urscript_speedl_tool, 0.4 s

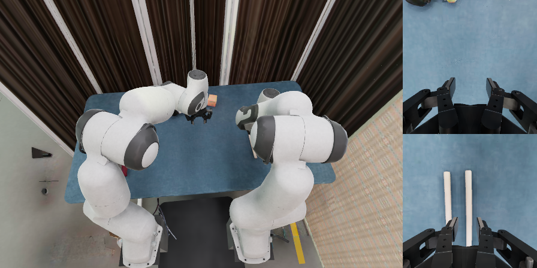R 283 1027 617, 1 100 0, -100 1 -8, 30. L -19 961 658, 0 100 0, 100 0 10, 50. Camera 1135, 0 86 52, 100 1 0

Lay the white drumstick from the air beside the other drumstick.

halt
